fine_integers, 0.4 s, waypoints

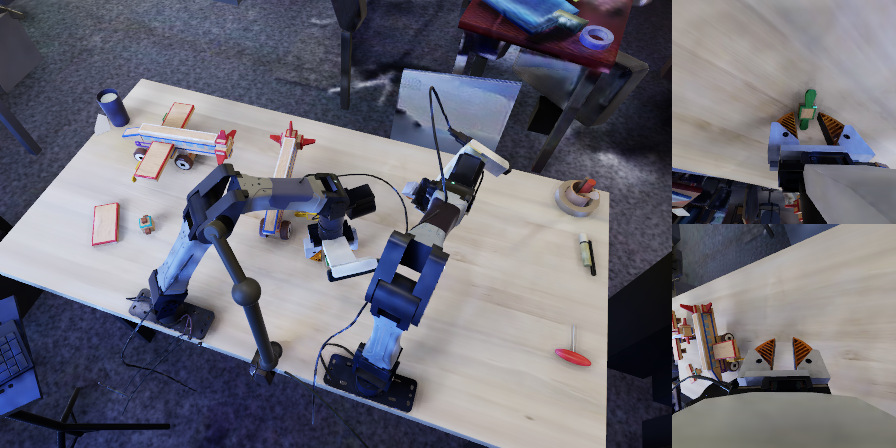R 422 -239 135, 51 36 -78, -1 -90 -43, 35. L 275 -59 21, 2 1 -100, -53 85 0, 50. Camera -246 -248 1037, 51 17 -85, 32 -95 0
42197,-23883,13531,-26169,1711,-7125,3494,27535,-5866,2099,-8611,30021,126,5027

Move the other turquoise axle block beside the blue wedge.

42175,-23864,13531,-26168,1712,-7120,3534,26843,-4539,7954,-9973,29659,-100,5160
